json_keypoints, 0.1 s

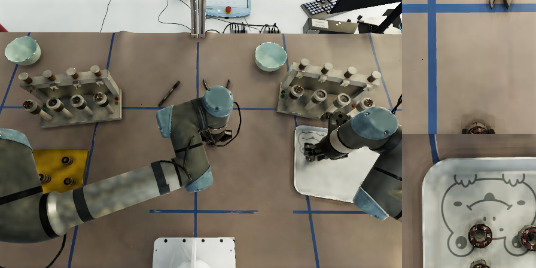R 390 -430 32, 0 -1 -100, -18 -98 1, 39. L 451 -62 24, 0 1 -100, -1 -100 -1, 24. Camera 186 -21 802, 35 0 -93, 0 -100 0
{"right": {"points": [390.4, -429.4, 151.9, 395.5, -401.3, 31.7, 384.7, -459.2, 32.1]}, "left": {"points": [451.8, -62.8, 143.7, 451.2, -84.0, 23.5, 451.7, -39.6, 23.9]}}

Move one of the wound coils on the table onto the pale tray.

{"right": {"points": [390.4, -429.4, 151.9, 395.5, -401.1, 31.7, 384.7, -459.4, 32.1]}, "left": {"points": [452.2, -63.4, 141.6, 451.7, -92.5, 21.4, 452.4, -32.7, 21.8]}}
